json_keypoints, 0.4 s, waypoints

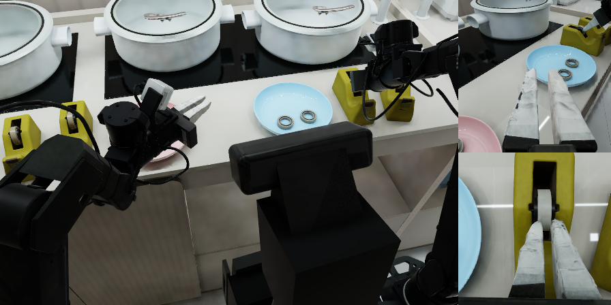R 465 -408 73, 67 -8 -74, -13 -99 0, 10. L 402 0 173, 55 -84 -1, -84 -55 0, 10. Camera -124 101 658, 61 -18 -77, -28 -96 0
{"right": {"points": [384.2, -397.8, 161.8, 466.7, -392.7, 73.5, 462.9, -422.7, 73.4]}, "left": {"points": [335.9, 100.4, 174.3, 389.1, -8.2, 173.0, 414.2, 8.2, 173.1]}}

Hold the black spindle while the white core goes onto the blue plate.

{"right": {"points": [384.0, -398.7, 191.2, 465.9, -398.8, 102.9, 463.3, -418.6, 102.8]}, "left": {"points": [335.7, 100.2, 174.1, 389.6, -8.0, 172.8, 413.8, 8.0, 172.9]}}
